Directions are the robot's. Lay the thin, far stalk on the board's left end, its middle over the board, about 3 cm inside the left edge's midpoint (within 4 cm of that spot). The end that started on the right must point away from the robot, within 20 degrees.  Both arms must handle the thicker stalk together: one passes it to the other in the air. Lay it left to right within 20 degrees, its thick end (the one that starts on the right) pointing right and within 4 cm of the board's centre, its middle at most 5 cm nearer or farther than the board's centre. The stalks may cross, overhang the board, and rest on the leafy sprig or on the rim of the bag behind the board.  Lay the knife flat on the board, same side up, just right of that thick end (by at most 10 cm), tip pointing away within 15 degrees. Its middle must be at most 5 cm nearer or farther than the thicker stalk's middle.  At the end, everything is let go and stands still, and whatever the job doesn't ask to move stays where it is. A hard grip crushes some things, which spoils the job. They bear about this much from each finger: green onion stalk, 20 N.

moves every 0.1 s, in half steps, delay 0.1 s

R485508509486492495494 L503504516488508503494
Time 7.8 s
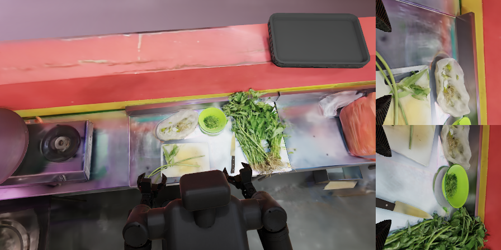C569 R563827319479560577596500526095e593753193 L452826309503558581600500496095e453755179

R473516516475484490494 L506506531475518506494
R461498537477480488487e550576594 L504488552477522506487e409578585
R461500539477480488487e543586618 L503488556477522506487e407584609
R460496545479478488487 L499490556477522508487
R460498545479480488487 L501488558477522506487
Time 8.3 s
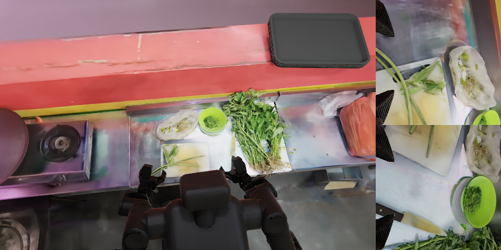C569 R557834320477580555592500539081e600767211 L454830314512577562598500480082e438769196

R454494546483478491487 L505488559479522506487
R450496542485474491487 L503492558479522508487
R447498534489470491487 L510494551485528507487
R461500533491468485487e570478668 L494498546489534509487e376446618
R454502526491462485487e554468673 L492498546493538509487e385430605
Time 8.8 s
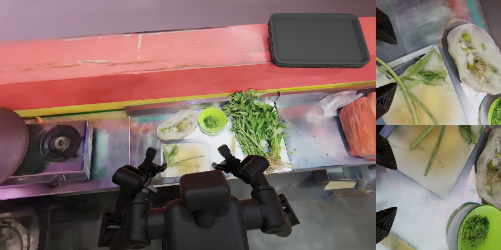C569 R543836325472589536582502558061e604778245 L459831324522587543591498459062e420775228

R452502528491458485487e534462671 L493502542497536510487
R460504529499462490487 L510506527496538506489
R451506516502464498487 L508504525496536506493
R448512496504464504487 L510500521500534502500
R449516490507466509490e536448555 L513498515504536496500
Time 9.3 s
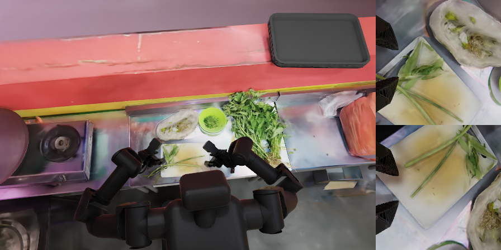C569 R528837327466592521557502582041e612770276 L460831332531590531572499431046e400759249

R451520480507464509493e528454544 L512498505504536494500e466444519
R455522480507464509500 L510498501502534494500
R453518480505468510500 L510496501502532494500
R459518481505472508500 L510496501504528496500
R473514488504480504500 L506500500502520496500
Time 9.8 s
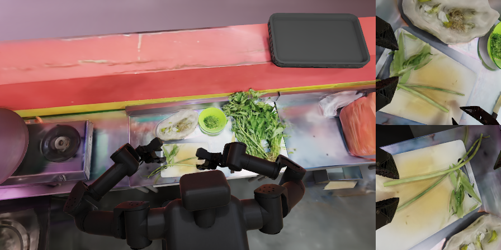C569 R513841322450586513529502596032e616762285 L465830333545586522547498412045e394749254

R479512488502484504500 L506500500502516496500
R476510494503484506500 L504498502502514498500
R479510492502486504500 L504498500502514498500
R485508493502490502500 L504498502502510498500
R484504497502492504500 L502500500500508498500
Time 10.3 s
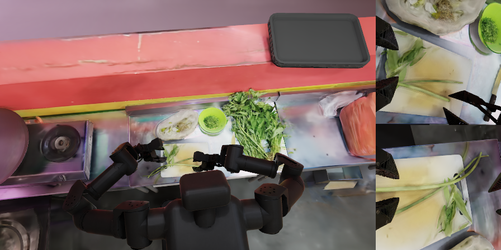C569 R507844319445583508515501599032e615761288 L467829333551584517533499406045e393747255

R486506495502492502500 L502500500500508498500
R492506497
R494502498 L506498500502514496495
L512496501502524494495
L508498503502520496500
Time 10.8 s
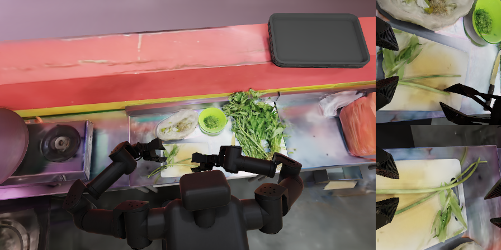C569 R505845318443582506511500599032e614761289 L468829333555583512523499403043e393747255

L506498504502510498500
hold
hold
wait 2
R500506502500500502495
R498510504500500502495
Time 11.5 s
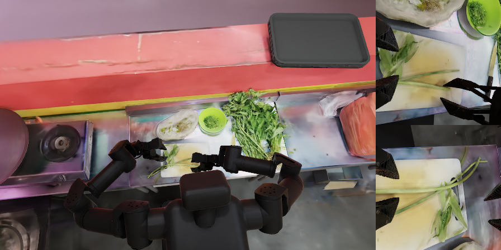C569 R504845319443582506511500599031e614762289 L469828333556582509516500401041e394747257

R500512502
R498512500
R496512500
R498512500
R496512500
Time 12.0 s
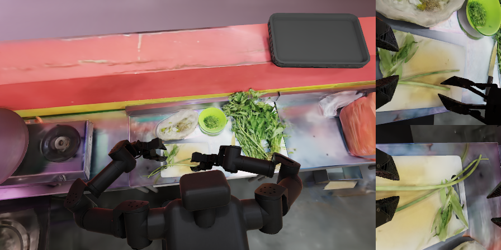C569 R504847320443582507511500599028e613762289 L469828333556582509516500401041e394747257

R496514502
R498512500
R498512498
R500514498
R500512496
